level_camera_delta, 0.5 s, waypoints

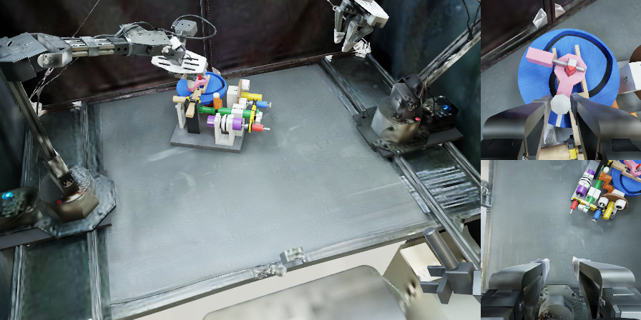R 237 511 831, -35 93 -11, -29 0 96, 28. L -151 705 963, 19 82 54, 95 -1 -32, 18. Camera 864, 0 74 67, 100 0 0

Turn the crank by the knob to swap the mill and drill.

R500500500500500500501 L496500502500500501482
